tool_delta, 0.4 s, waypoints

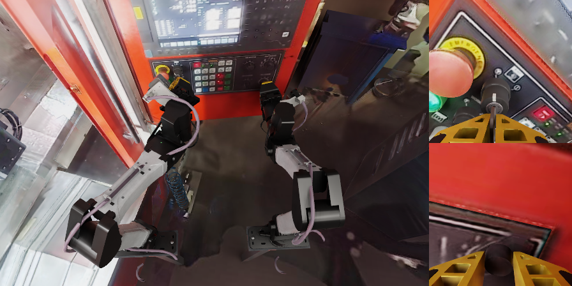R 183 699 582, -10 1 100, 23 97 2, 21. L -103 601 518, -11 2 99, 72 -68 9, 2. Camera 2000, 0 89 46, 100 -1 0

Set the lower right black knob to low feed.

R500500497500501451490 L502500501499501498498
